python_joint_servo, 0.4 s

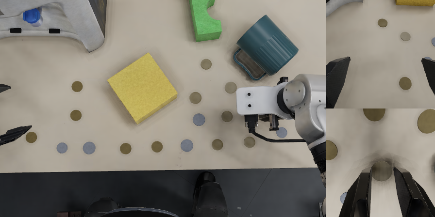R joints -55 -63 47 12 3 14 74, 281 -200 19, -1 25 -97, 100 7 1, 24. L joints -9 63 16 14 -23 16 -80, 255 267 78, 39 -66 -64, -82 -56 7, 85. Camera 138 -15 852, 16 1 -99, 5 -100 0
right.servo_j([-0.953, -1.103, 0.827, 0.201, 0.050, 0.250, 1.296])
right.gripper.move(0.024)
left.servo_j([-0.158, 1.107, 0.286, 0.243, -0.394, 0.277, -1.403])
left.gripper.move(0.085)

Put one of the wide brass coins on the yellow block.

right.servo_j([-1.082, -1.049, 0.873, -0.069, 0.060, 0.572, 1.350])
right.gripper.move(0.013)
